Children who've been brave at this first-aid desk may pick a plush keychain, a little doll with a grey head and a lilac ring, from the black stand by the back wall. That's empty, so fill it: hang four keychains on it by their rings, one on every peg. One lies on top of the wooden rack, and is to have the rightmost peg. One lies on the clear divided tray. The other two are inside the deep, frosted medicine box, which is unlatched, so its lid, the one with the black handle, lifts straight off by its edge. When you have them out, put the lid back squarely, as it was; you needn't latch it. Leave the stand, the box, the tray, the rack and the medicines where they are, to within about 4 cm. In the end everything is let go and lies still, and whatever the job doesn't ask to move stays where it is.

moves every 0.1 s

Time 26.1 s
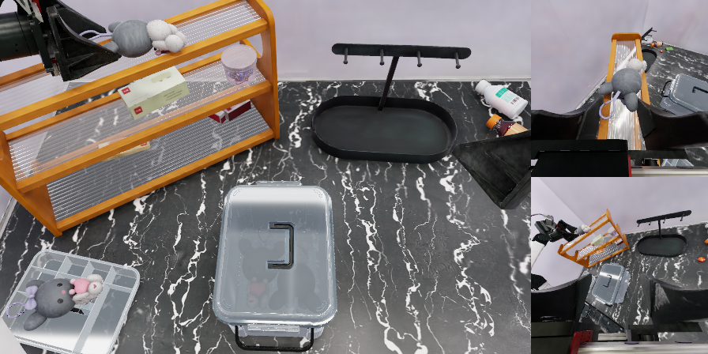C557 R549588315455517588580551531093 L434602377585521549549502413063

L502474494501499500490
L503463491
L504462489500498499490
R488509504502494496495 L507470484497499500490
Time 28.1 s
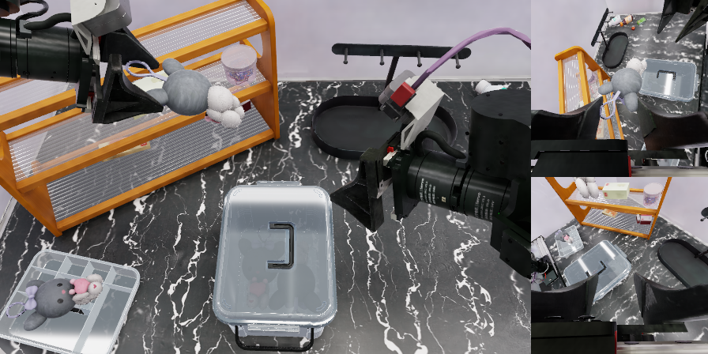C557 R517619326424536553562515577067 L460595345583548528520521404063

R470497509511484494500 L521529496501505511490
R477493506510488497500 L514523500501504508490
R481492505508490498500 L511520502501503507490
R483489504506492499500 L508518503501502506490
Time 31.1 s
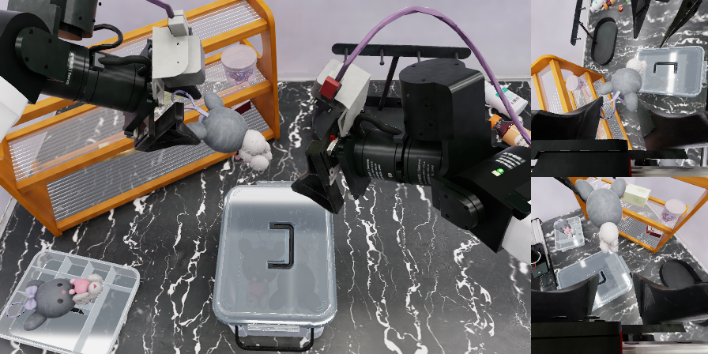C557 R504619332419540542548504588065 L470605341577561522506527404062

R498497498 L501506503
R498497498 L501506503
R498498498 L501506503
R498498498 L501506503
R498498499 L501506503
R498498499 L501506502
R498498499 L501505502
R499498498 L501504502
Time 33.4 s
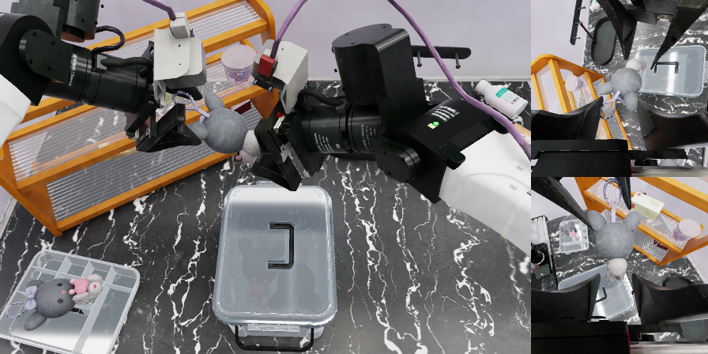C557 R489617336416544533538503592061 L470606341577561522506527404062

R495501502 L501502501
R495502502500499498500 L501502501
R496502503
R493502504500499498500
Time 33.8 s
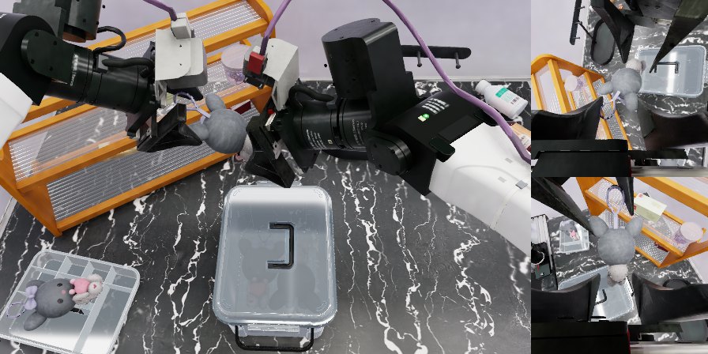C557 R487616337416545531536503593061 L470607342576561522506527404062

R494502503
R497502502
R500503500
hold
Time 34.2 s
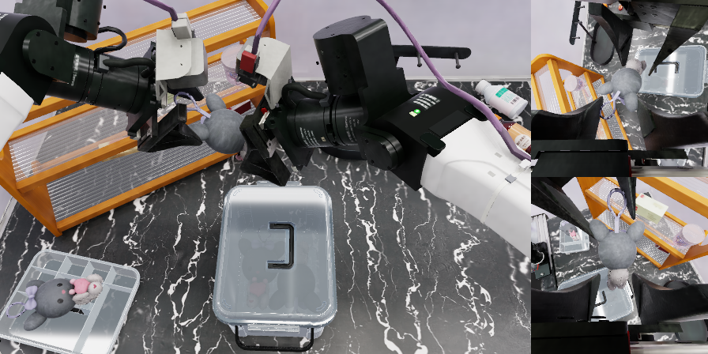C557 R485617338416545530535503594061 L470607342576561522506527404062

hold
R501501501500501499460
R501501501500501499460
R501500501500501499460
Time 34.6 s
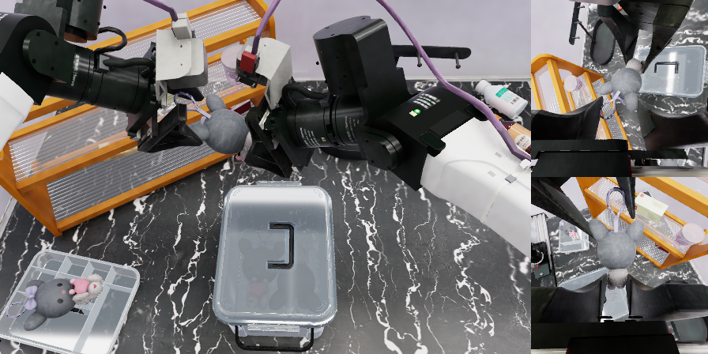C557 R486617338416546530535503593034 L470607342577561521506527404062

R500500501500500500467
R500500501500500500468
R500500501500500500468
hold
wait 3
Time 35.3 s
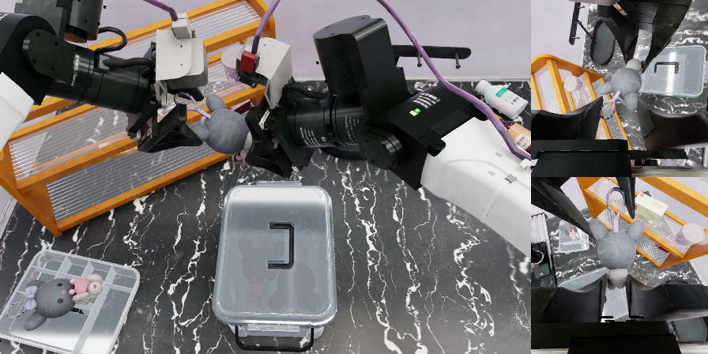C557 R486617338417546530535503593033 L471607342577561521506527404062

L500499500500500500526
L500499500500499500526
L500499500500500500524
hold
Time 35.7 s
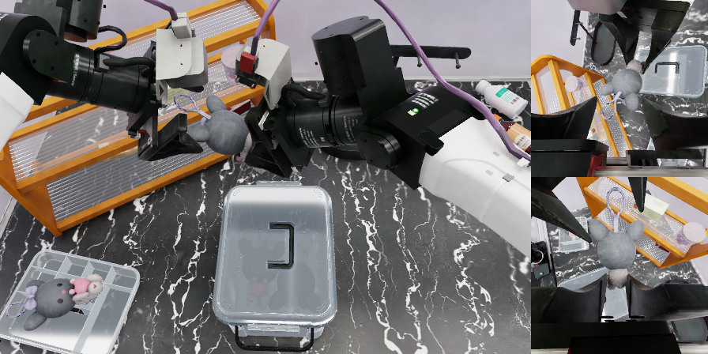C557 R486617338417546530535503593033 L471607342577560522506527404087

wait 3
R511500498 L492495493
R521503497 L485489488
R531505499501503501490 L484488480499496499500
R540504501503507502490 L486486475500492498500
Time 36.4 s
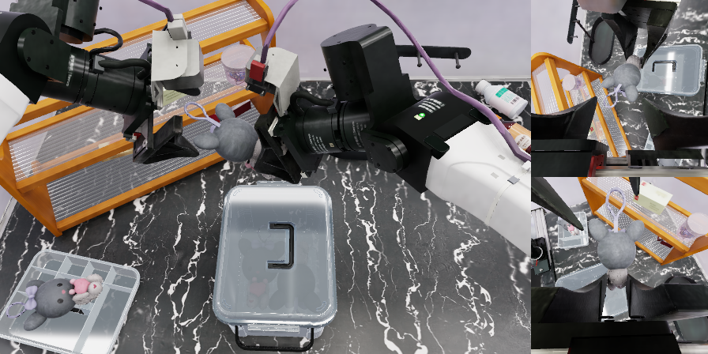C557 R490621337418549530536505593033 L469607340576561521506525403087

R543497510507514505490 L495491467500485496500
R542492516511519507490 L504496462501479494500
R542491524513523508490 L510499464502473494500
R543492529513527508490 L515500470503470493500
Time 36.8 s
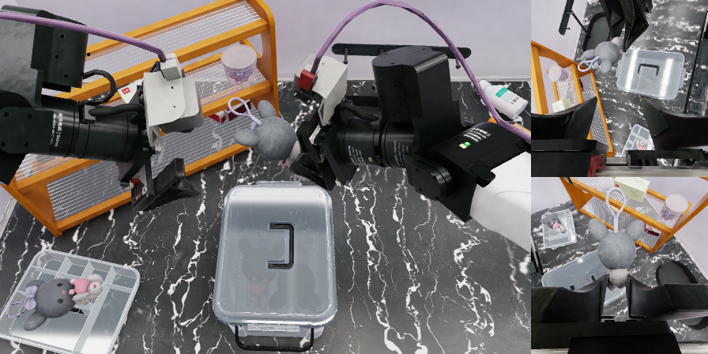C557 R501623339421546541547501588033 L470609326575560527518521404087

R545493532513529508490 L513500479503467493500
R546495532513530509490 L510502485502464492500
R535492525511523508490 L503499497502470493500
R536492525511523508490 L501499497503469493500
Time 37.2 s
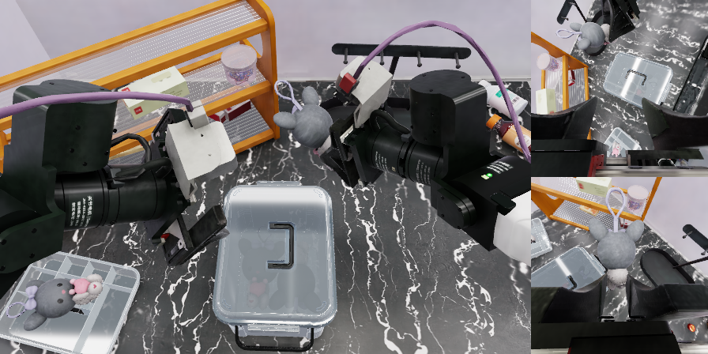C557 R515626346433538564568496573033 L477612313570557543540519410087

R538493525512523508490 L502499495503468493500
R535495520510521507490 L500500495503472494500
R540497520510522507490 L502499490503472493500
R541496521512523508490 L499497493504469492500
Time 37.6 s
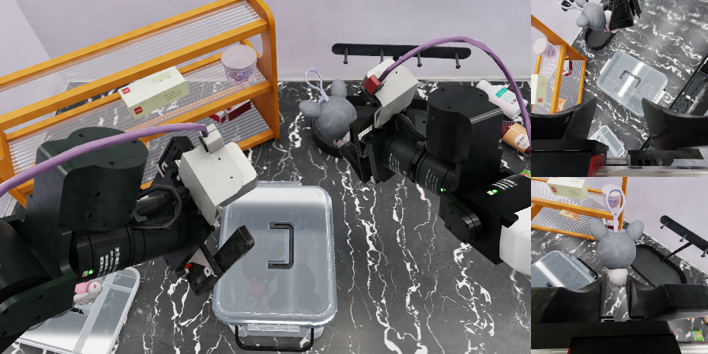C557 R524629351444533576579494561033 L481615307562557554555517418087

R539496518511521508490 L497499495504470493500
R542499519511522508490 L500500491504470492500
R543498520512522508490 L497499493504468491500
R542499518512521507490 L496499494504469491500
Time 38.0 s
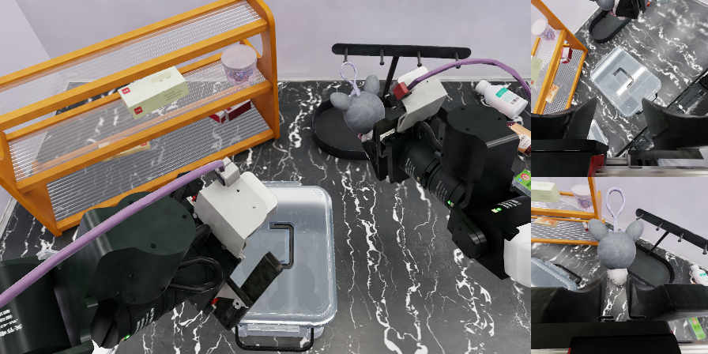C557 R535632356457525587589493546033 L485618299554555564569515429087

R544505518511522507490 L497499492504469491500
R545508519511523507490 L496502492504468492500
R543512518510522507490 L495505493503468494500
R546515518509523507490 L496507490503469495500
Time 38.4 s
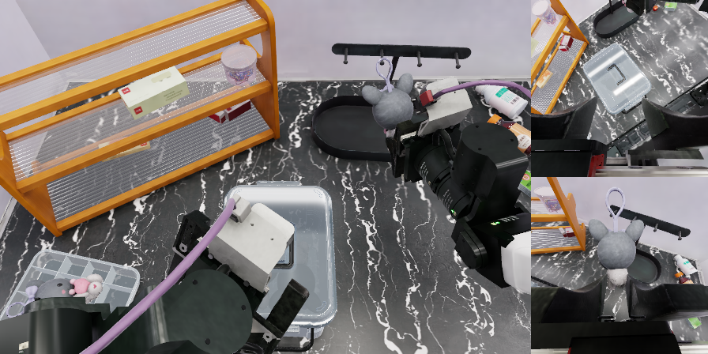C557 R546637360472518594595493529033 L489621291544554572581511442087

R548513517510523507490 L495502491504468494500
R546509515511522507490 L495495492505469492500
R547510515511522507490 L496494489506469491500
R547511515512522507490 L495495489506468491500
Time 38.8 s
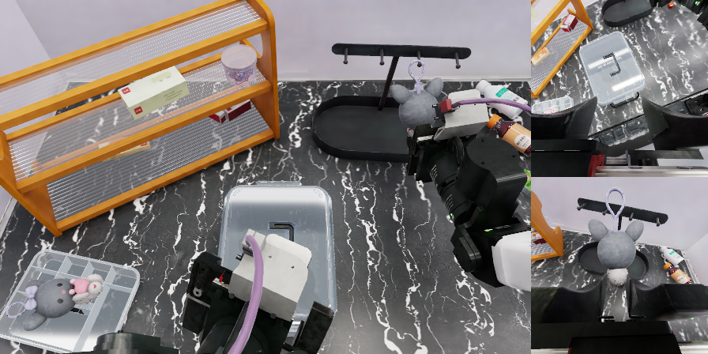C557 R558643365489513599599494512033 L493625284530555578592507460087

R542508513511520507490 L493495491507471493500
R538511515511518507490 L493500490508471494500
R534511517512515506490 L492503489508471494500
R527510519512512505490 L491508494509477495500
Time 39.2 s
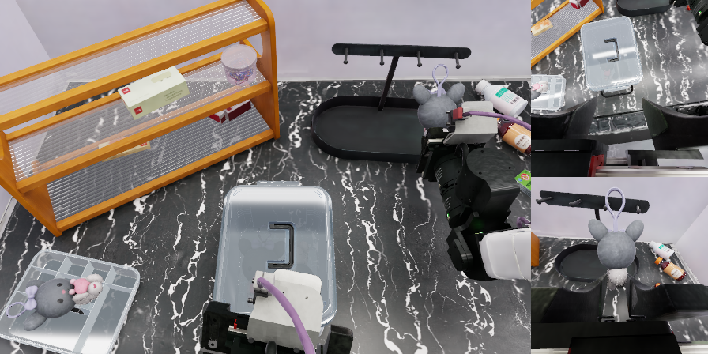C557 R567652370502508600600496498033 L497630276513557581598503482087

R521505520511509505490 L489511501510483496500
R514493519513506505490 L485508509511489497500
R510483514513505505490 L486502512511493498500
R509483508511504504490 L489503515511496500500
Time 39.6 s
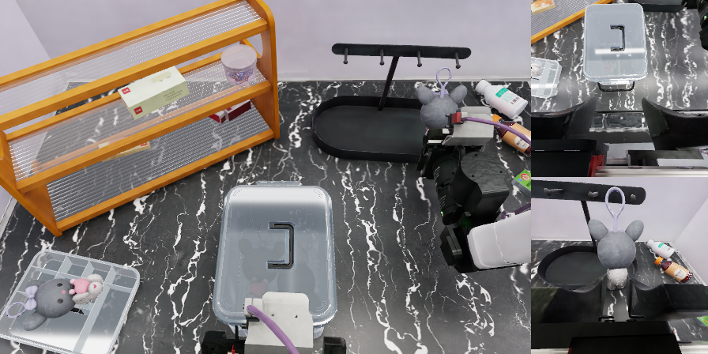C557 R569656375506503600600497495033 L496636274506557582600499494087

R509485502508504503490 L492501517511497501500
R509487501506504503490 L494501518510499501500
R509489501505504503490 L495499518510499501500
R509491500504504503490 L495498519510499501500
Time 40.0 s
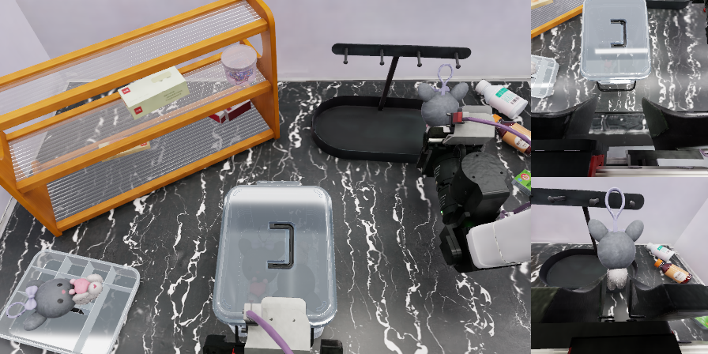C557 R569654376506501600600497494033 L496640274506556582600498494087

R509491500504504503490 L494496519510499502500
R509492500504504503490 L493496519510499502500
R509492500504504503490 L492495519510500503500
R509492500504504503490 L492493518510500503500
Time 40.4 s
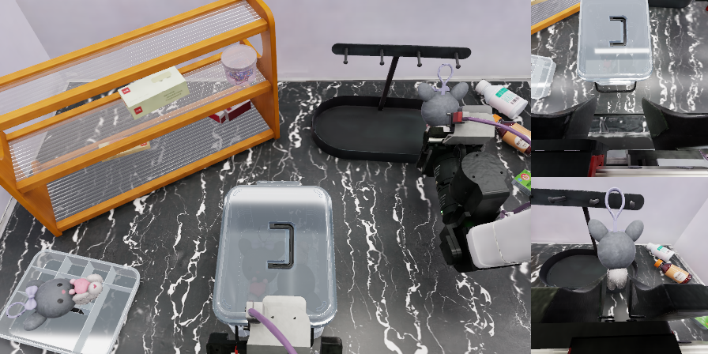C557 R569654376506501600600497494033 L496643275506557582600498494087

R509492500504504503490 L491489517511500503500
R509492500504504503490 L491487515511499502500
R508493500504503503490 L490486515510499503500
R506495499503502502490 L490486515510499503500
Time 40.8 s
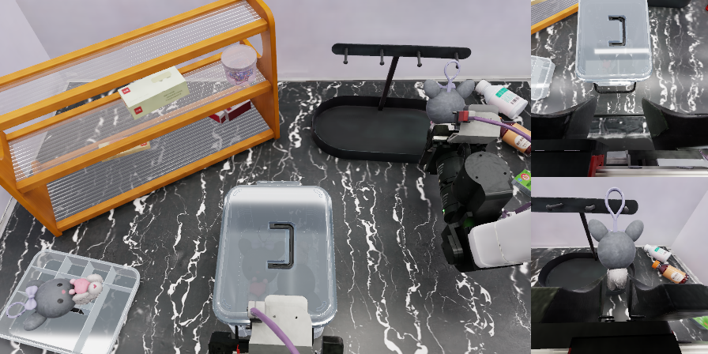C557 R571652376508498600600499492033 L496643276506556582600498494087

R503498499 L490486515510499503500
L490486515510499503500
R500503498 L490486515510499503500
R500503498 L490486515510499503500
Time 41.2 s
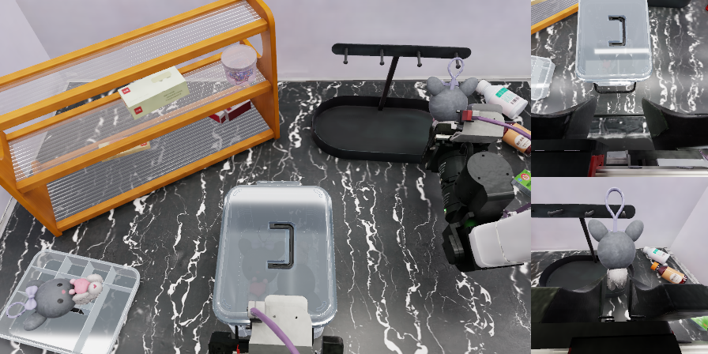C557 R572651376508496600600500492033 L496643276506556582600498494087

R500504498 L490486515510499503500
R500504498 L490486515510499503500
R500504498 L491487514510499502500
R500504498 L492489511508499502500
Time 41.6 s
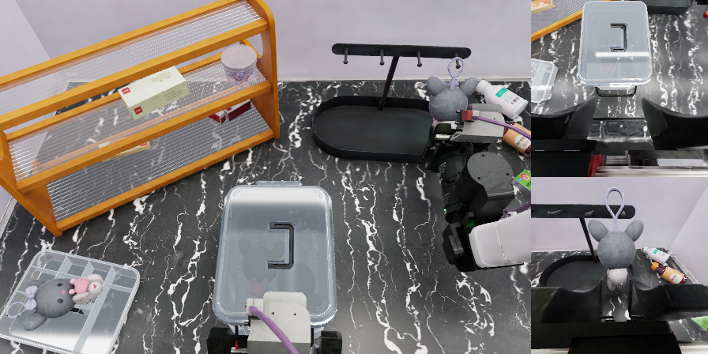C557 R572651376508496600600500492033 L496642278505553585600498495087

R500504498 L493491507506500502500
R500504498 L495492505505500501500
R500504498 L496493505504500501500
R500504498 L496493505504500501500
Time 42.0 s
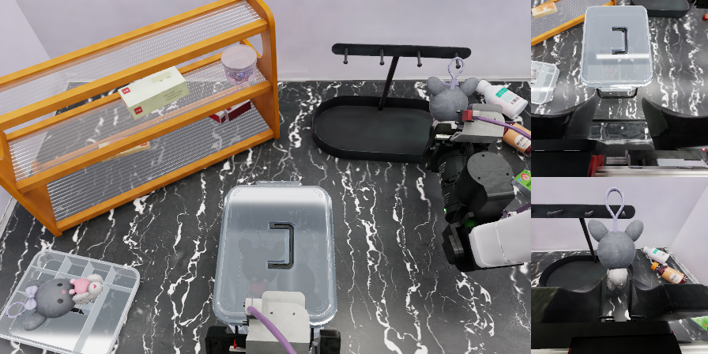C557 R572651376509496600600500491033 L495641278505552586600499495087

R500504498 L496494504504500501500
R500504498 L496494504504500501500
R500504498 L496494504504500501500
R500504498 L496494504504500501500
R500503499 L496494504503500501500
L496495503
L497495503
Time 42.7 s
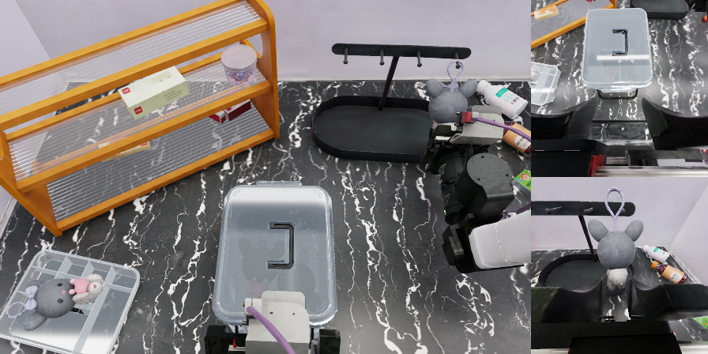C557 R572652376509497600600500491033 L495641279505551586600500494087

L497496503
L497496503
L497496503
R504500506500500500509 L497496502
R508499511 L497496502
R511499517 L497496502
R511495521 L497496502
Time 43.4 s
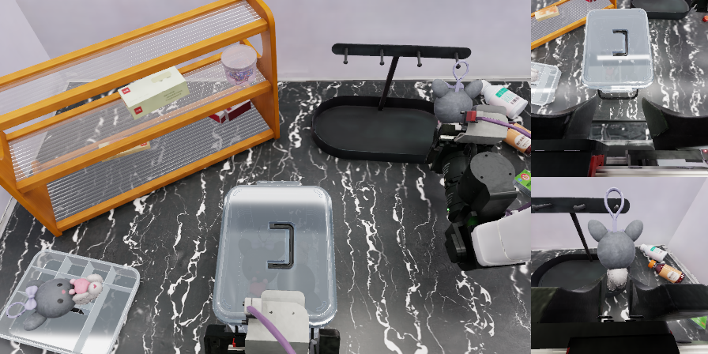C557 R575653378511497599599500489034 L495641279505551586600500494087

R505494517500499500509 L497496502
R500500512 L498496502
R497505509499497500500 L499498502
R496509509499497500500
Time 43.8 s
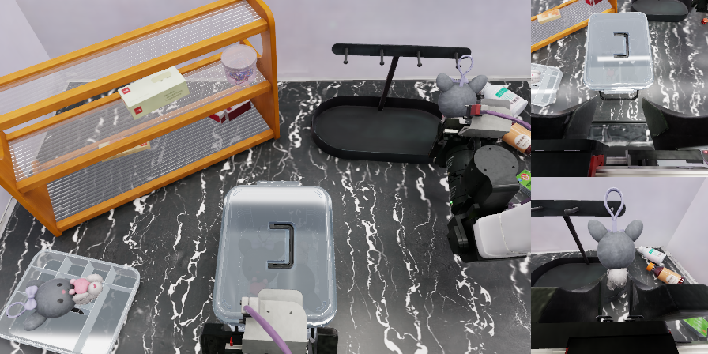C557 R577654380511497599599500489035 L494640279505549587600500494087

R496508509
R497502508
R497498508502498500500
R498499508
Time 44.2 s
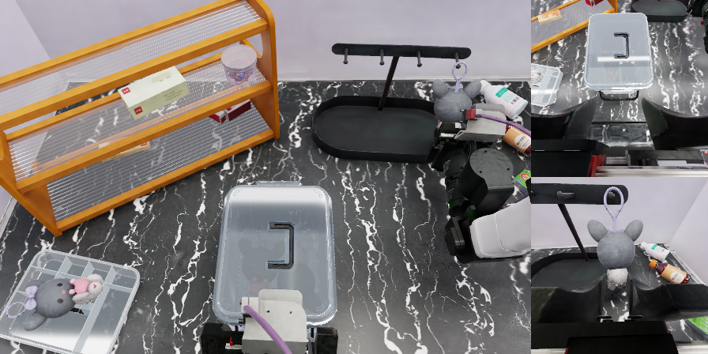C557 R577657381511499599599500489035 L494640279505549587600500494087

R498500508
R498499507
R499498506
R499498505
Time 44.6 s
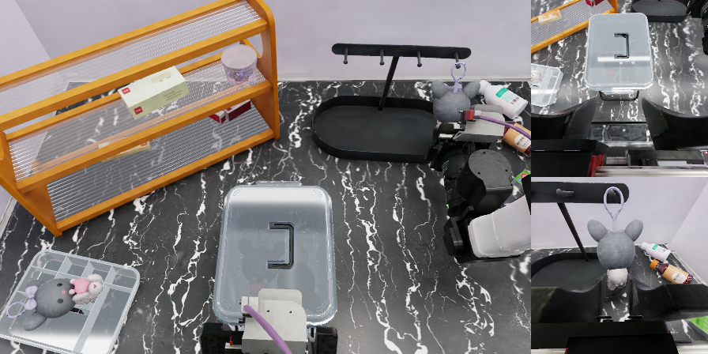C557 R577658381510498599599500490035 L494640279505549587600500495087

R499498505
R499497505
R499497505
R499497505
R499497505
R499497505
R499498505
R498499503
R498500502
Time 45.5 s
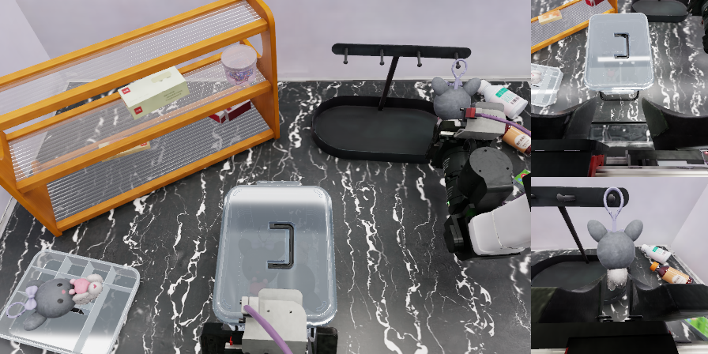C557 R577657382510497599600500490035 L494640279505549587600500494087

R498501501
R498501501
R498501501
R498501501
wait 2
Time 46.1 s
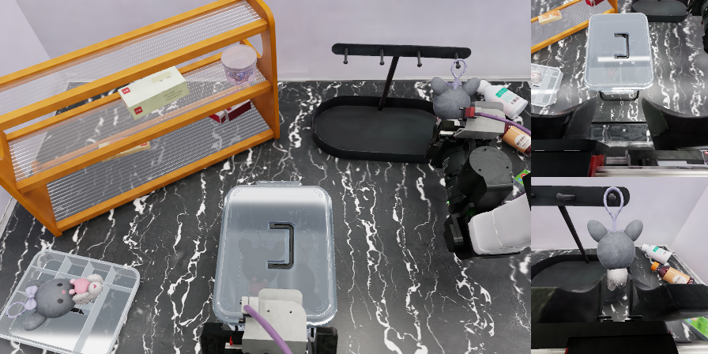C557 R577657383510497599600500490035 L494640279505549587600500494087

hold
hold
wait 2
R500500503
R500500506
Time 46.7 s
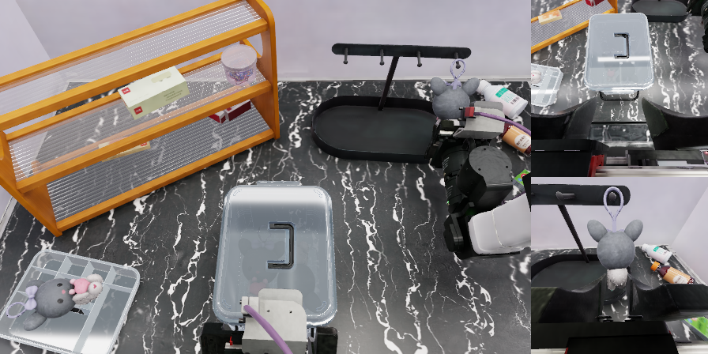C557 R577657383509498600600500491035 L494640279505549587600500494087

R500500510
R500501510
R501502510
R502504510
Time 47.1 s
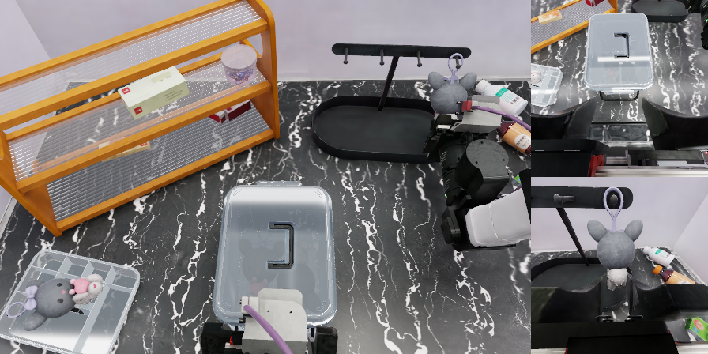C557 R576657387509497600600500491035 L494640280505549587600500494087

R502506510
R503508510
R503507506
R503505502
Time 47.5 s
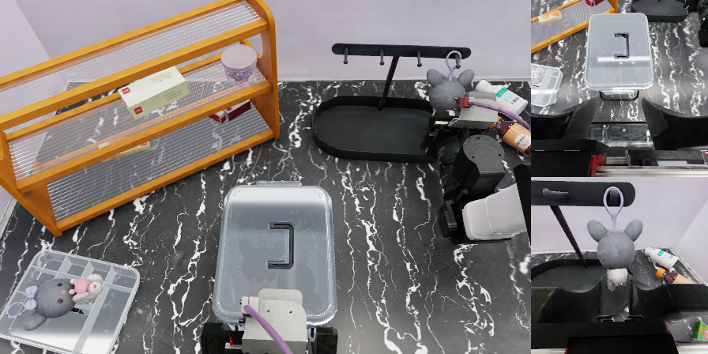C557 R576659390509497600600500491035 L494640280505549587600500494087

R502504499499500500523
R502503499499500500523
R502503499499500500517
R502503499
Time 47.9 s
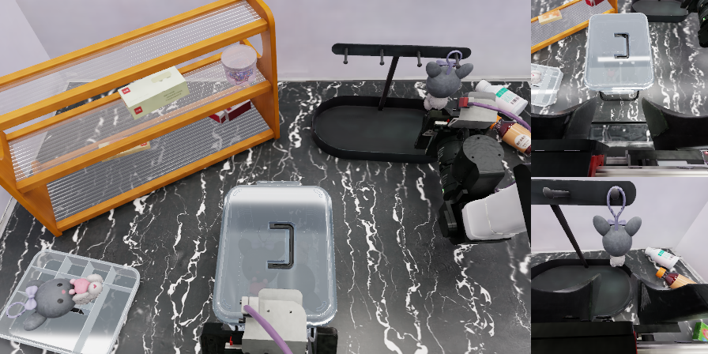C557 R576659390509497600600500491057 L494640280505549587600500494087

R503503499
R503503499
R503503499
R502497490 L500505503
R501491481 L500510506
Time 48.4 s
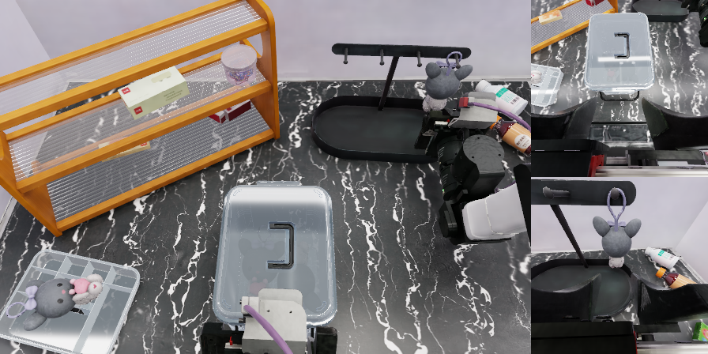C557 R576659390509497600600500491057 L494640280505549587600501495087

R500480472 L500514508
R498463467500501500500 L502514509
R491449466497500501500 L504511507
R485449464492499502500 L505507506500501497500
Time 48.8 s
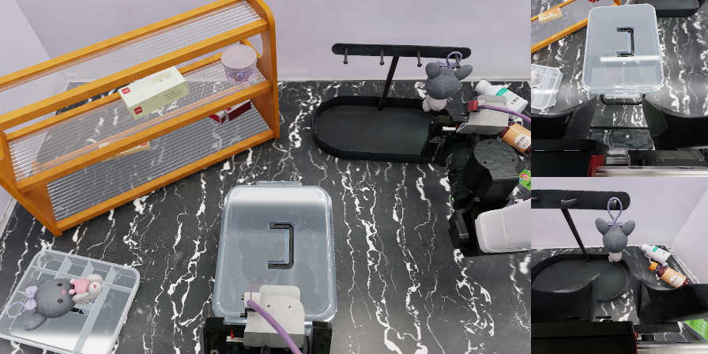C557 R576652381508501600600500492057 L493646283502549587600504495087

R485468470490499502500 L506502503500501496500
R483485466483499502500 L505501502501501496500
R483501463476500502500 L504501502500501497500
R487510465476500501500 L503500502
